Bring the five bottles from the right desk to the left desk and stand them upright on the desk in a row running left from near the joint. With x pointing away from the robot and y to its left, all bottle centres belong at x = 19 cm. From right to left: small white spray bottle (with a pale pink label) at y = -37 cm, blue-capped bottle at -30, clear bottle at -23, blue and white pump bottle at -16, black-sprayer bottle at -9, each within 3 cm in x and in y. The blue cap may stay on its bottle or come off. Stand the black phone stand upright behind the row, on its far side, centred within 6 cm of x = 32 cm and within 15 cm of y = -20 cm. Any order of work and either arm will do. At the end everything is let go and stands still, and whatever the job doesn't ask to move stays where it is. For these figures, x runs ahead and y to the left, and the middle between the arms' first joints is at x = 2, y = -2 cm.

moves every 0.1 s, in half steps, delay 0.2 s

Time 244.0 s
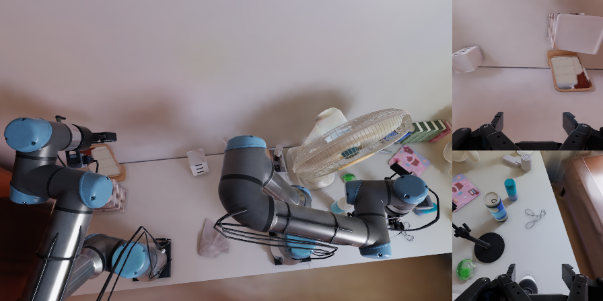C561 R653723300535594500499500400071 L386666357495587549401501489087

R571622418506382487500
R541606419511382481500
R496584425517382478500
R458566432521384477500
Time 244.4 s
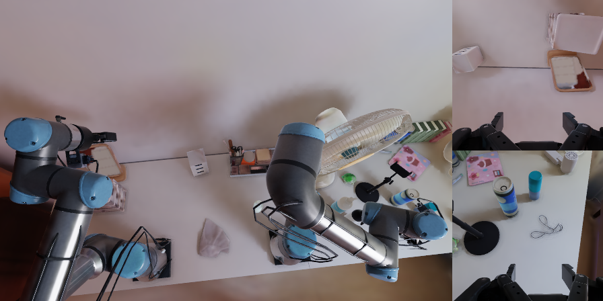C561 R667739291533593517545500411071 L386666357495587549401501489087

R409546440527384477500
R372530447533384478500
R342512455537388481500
R321498465539394483500
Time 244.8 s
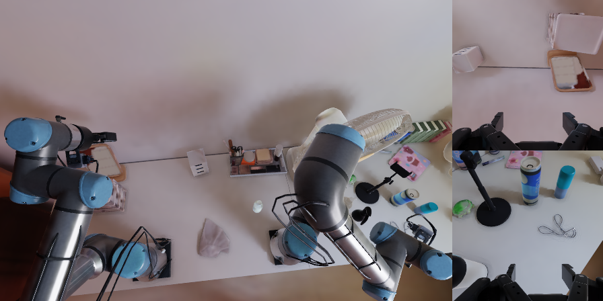C561 R666747284528590534576501435071 L386666357495587549401501489087

R312486472538402485500
R309478477538412487500
R327474484534426490500
R350474489529442494500
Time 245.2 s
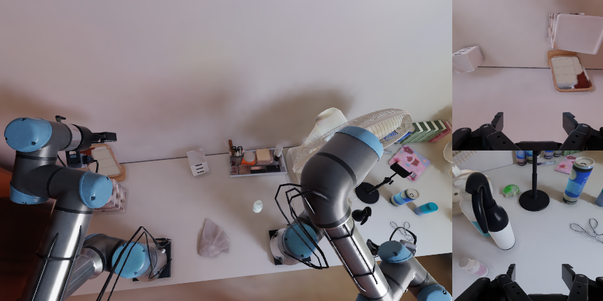C561 R647750278513582555597502475071 L386666357495587549401501489087

R382478493523456495500
R404482494516466498500
R436488496510478499500
R460492497506486499500
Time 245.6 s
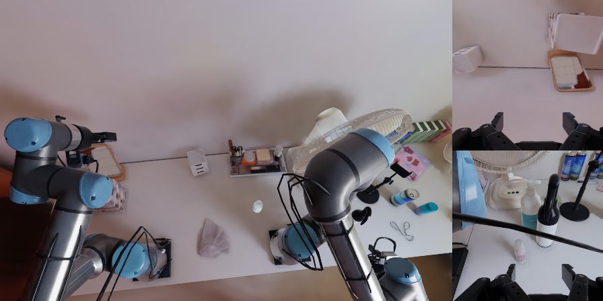C561 R629747276499574567600501501071 L386666357495587549401501489087

R478494499504492501500
R488496500
R494498499
hold
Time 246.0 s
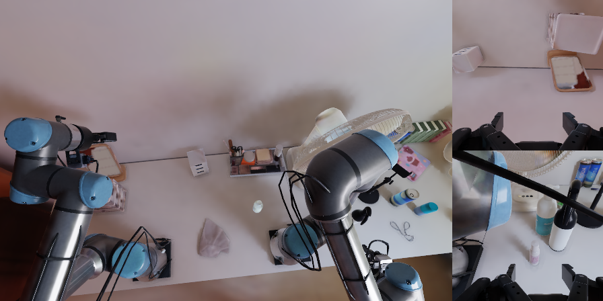C561 R623746276494572569600500509071 L386666357495587549401501489087

hold
hold
hold
hold
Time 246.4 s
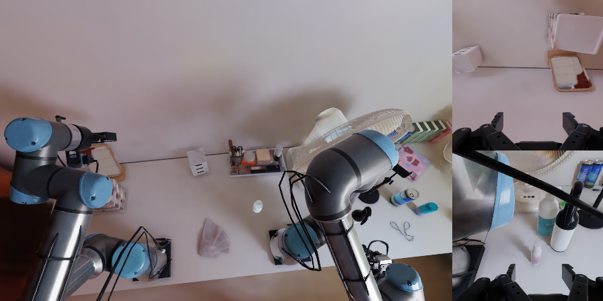C561 R622746275493572569600500510071 L386666357495587549401501489087

R500510512
R501522522
R501542540
R501558557
R499572568
R496578576
R496576574500500498475
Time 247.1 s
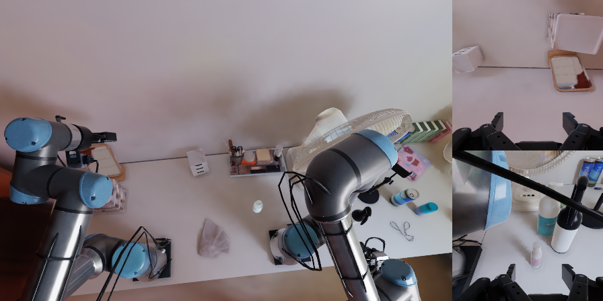C561 R622750279493572569600501510071 L386666357495587549401501489087

R495570570500500498475
R495556558500500500475
R496546546
R496530532500500500460
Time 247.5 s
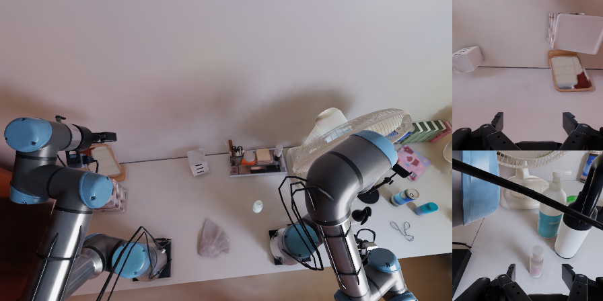C561 R622759288493572569600500510066 L386666357495587549401501489087

R497520520500500500460
R498510512500500500460
R499506508500500500460
R499502504500500500464
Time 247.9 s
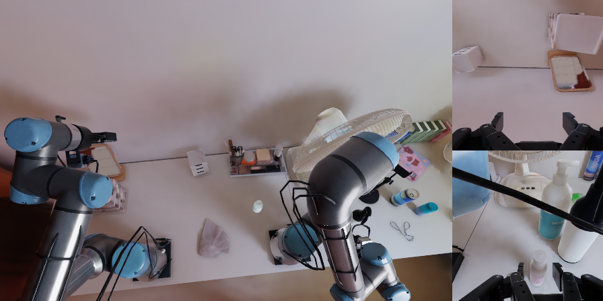C561 R621763292493572569600500510040 L386666357495587549401501489087

R499502504500502500476
R500502502500500500477
R500502502500500500477
hold
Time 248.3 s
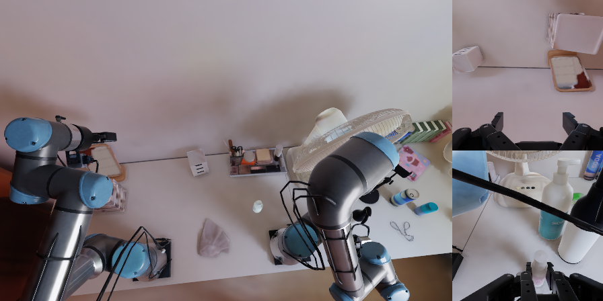C561 R621764292493572569600500510023 L386666357495587549401501489087

hold
R510480497498504500490
R519460494498508500490
R564444476492526499490
R606436459486542500490
R665442441478568501490
R709450426473588505490
R731452431473606507490
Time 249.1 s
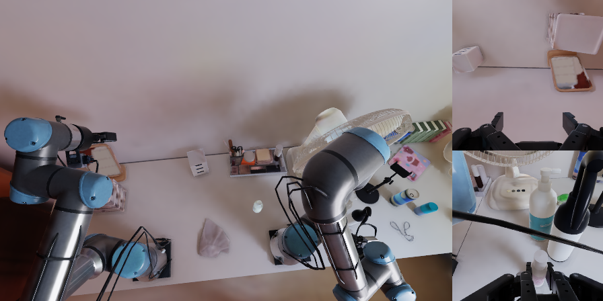C561 R627759290499574567600501500023 L386666357495587549401501489087

R735452442475616507490
R713438475483618506490
R689424504489620505490
R652402538496622501490
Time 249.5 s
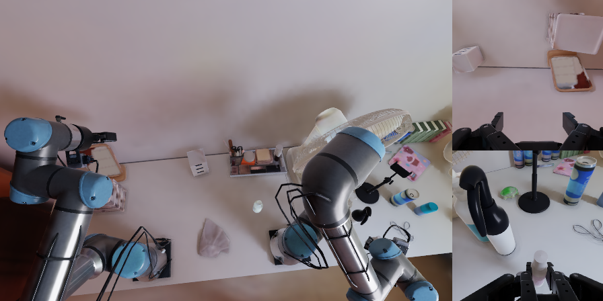C561 R653754282521582553592501461023 L386666357495587549401501489087

R623382562498626498490
R578358581503628494490
R541338592503632490490
R490318593504632486490
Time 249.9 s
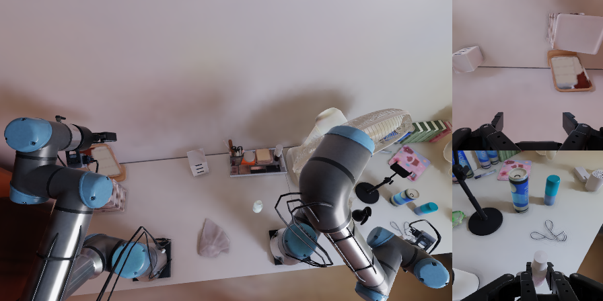C561 R671746283539585536568501426023 L386666357495587549401501489087

R446302592504632482490
R397292579505628480490
R356288566505622480490
R324296548503612480490
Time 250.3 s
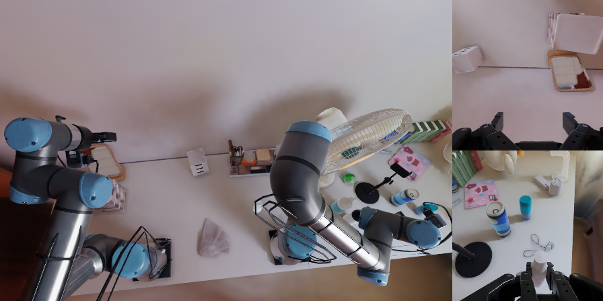C561 R673731291551585515530499405023 L386666357495587549401501489087

R304310531503600480490
R294334516500584482490
R292356503498572484490
R291378493496560485490
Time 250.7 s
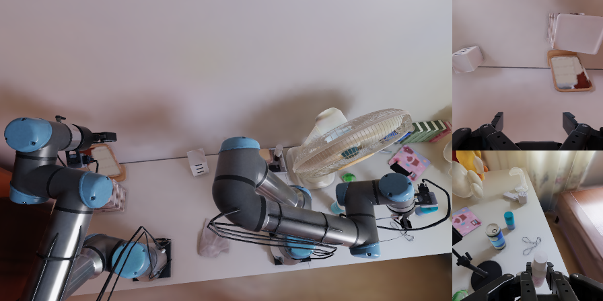C561 R655708299557581490485499401023 L386666357495587549401501489087

R288394487496552485490
R285420480496540487490
R283440476496532487490
R289478477495520489490
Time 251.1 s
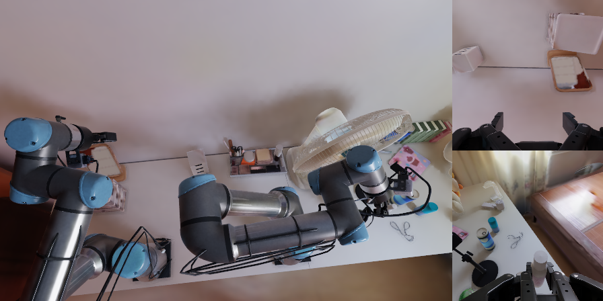C561 R630693299557578474458499409023 L386666357495587549401501489087

R297508478495508491490
R318556487497494494490
R337592495499480496490
R359636514500468498490
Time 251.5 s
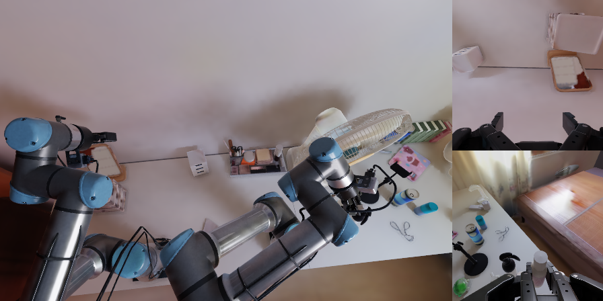C561 R604690298556576467449500414023 L386666357495587549401501489087

R377668528502460502490
R397688549502456502490
R413698565500456502490
R429702584500458498490
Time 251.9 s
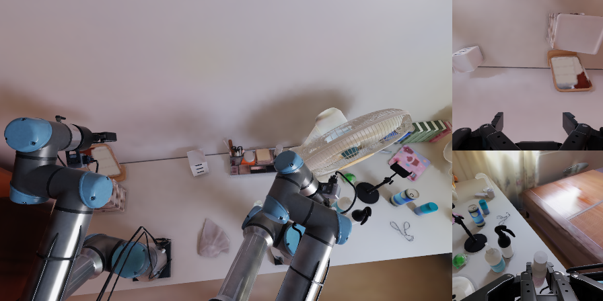C561 R586704299560576473459500409023 L386666357495587549401501489087

R437700597499460496490
R447688596499464494490
R454676593499468492490
R461662582499474492490
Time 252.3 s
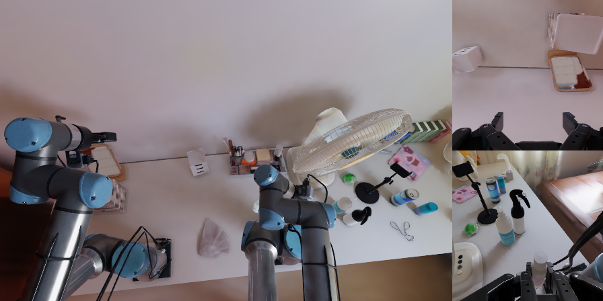C561 R577728310564576484476500403023 L386666357495587549401501489087

R467650570499478492490
R475632553499484494490
R481616538499488494490
R489594525501494496490
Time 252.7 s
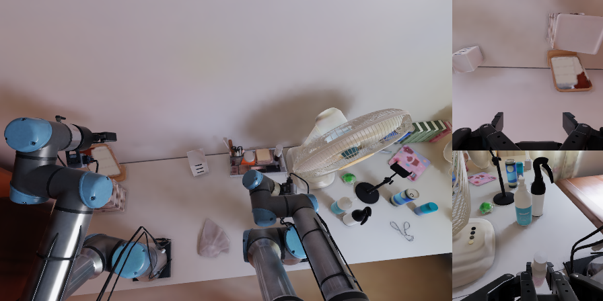C561 R572748321567573492488500401023 L386666357495587549401501489087

R492578515
R497552508
R498532504
R500518500
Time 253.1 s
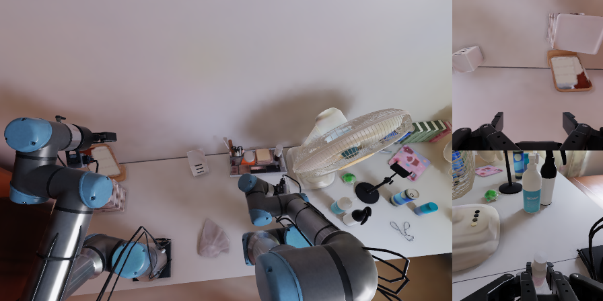C561 R570760325569572494491500400023 L386666357495587549401501489087

R500508500
R500504500
hold
hold
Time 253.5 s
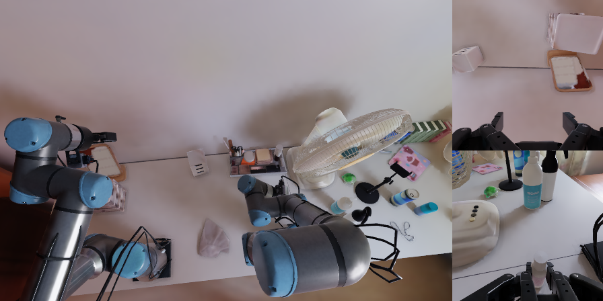C561 R570763325569572494491500400023 L386666357495587549401501489087

hold
R500500500500500500531
R498500500500500500531
R498500500500500500531
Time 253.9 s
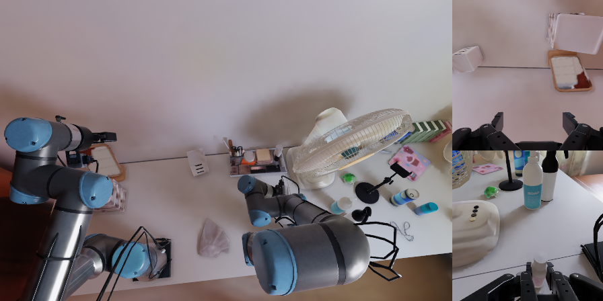C561 R570763325569572494491501400023 L386666357495587549401501489087

R498500500498500500531
R498500500498500500527
R500500500500500500510
hold
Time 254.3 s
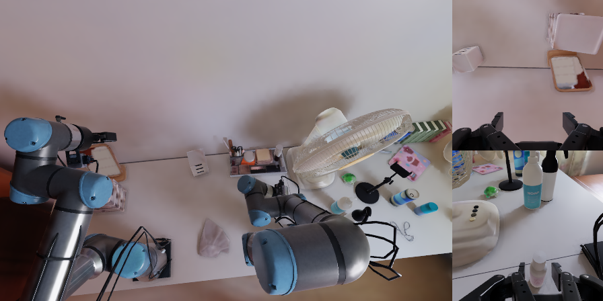C561 R570763325569572494491500400049 L386666357495587549401501489087

hold
hold
hold
hold
